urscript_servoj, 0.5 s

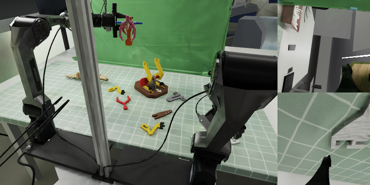R joints -2 65 -19 -41 39 -93, 182 -390 59, 28 -41 -87, 84 54 2, 76. L joints -2 95 -82 -92 58 2, 434 89 369, 51 -86 -6, 11 0 99, 24. Camera -390 -207 531, 81 25 -54, 29 -96 0
servoj([-0.0361, 1.1392, -0.3305, -0.7081, 0.6721, -1.6304]) # right
rq_move(61) # right
servoj([-0.0418, 1.6632, -1.4361, -1.6109, 1.0092, 0.0271]) # left
rq_move(195) # left

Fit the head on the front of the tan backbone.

servoj([-0.0850, 1.2177, -0.3023, -0.8028, 0.5842, -1.5559]) # right
rq_move(255) # left
